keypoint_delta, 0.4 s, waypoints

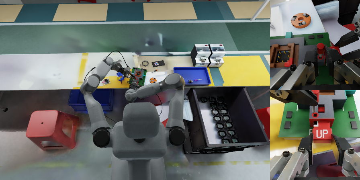R 8 1215 717, 15 69 71, 98 -1 -20, 29. L -1 1168 756, 77 62 -16, -21 1 -98, 11. Camera 1257, 0 88 47, 100 0 0

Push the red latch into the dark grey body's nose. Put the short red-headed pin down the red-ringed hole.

R503500510512500497486500502 L500500500502500511498500489
